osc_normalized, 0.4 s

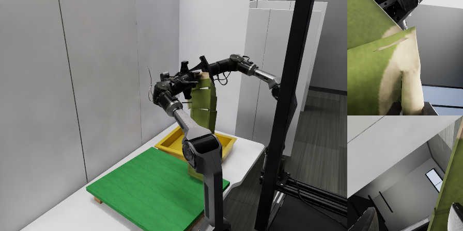R 370 -167 486, 55 82 -17, -53 18 -82, 45. L 285 -46 535, -4 -100 4, 10 4 99, 11. Camera -238 874 866, 51 -74 -43, -82 -57 0

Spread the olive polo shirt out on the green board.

[0.083, -0.070, -0.191, -0.351, -0.534, 0.108, 0.09, 0.000, 0.000, 0.000, 0.000, 0.000, 0.000, 1.00]
